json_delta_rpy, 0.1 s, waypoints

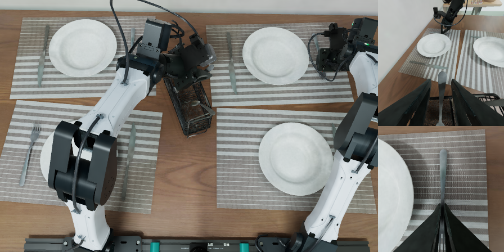R 568 -390 28, 48 6 -87, 5 -100 -4, 5. L 452 -7 168, 28 -78 -56, -95 -29 -7, 37. Camera 28 50 907, 34 -2 -94, 1 -100 2

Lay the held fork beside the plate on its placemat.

{"right": {"position": {"x": -5.2, "y": 4.2, "z": -9.7}, "rotation": {"roll": 1.5, "pitch": 0.9, "yaw": 0.4}, "grip": 0.00}, "left": {"position": {"x": 2.9, "y": -1.8, "z": 4.1}, "rotation": {"roll": -0.2, "pitch": -0.9, "yaw": -0.1}, "grip": 0.42}}
